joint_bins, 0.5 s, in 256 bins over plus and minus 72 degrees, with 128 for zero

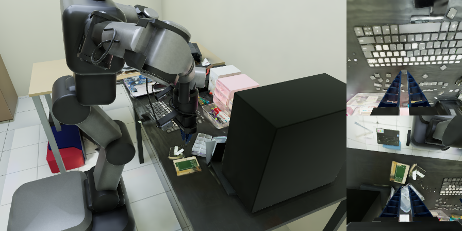R joints -69 -94 94 -129 109 -55 -38, 242 -308 123, 1 0 -100, -14 99 0, 19. L joints -78 24 -90 -80 -106 -65 6, 342 14 36, -1 0 -100, -11 99 0, 14. Camera -76 -990 774, 30 76 -58, 93 -36 0

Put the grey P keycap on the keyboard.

128 128 128 128 128 128 128 50 132 117 129 128 120 124 112 28
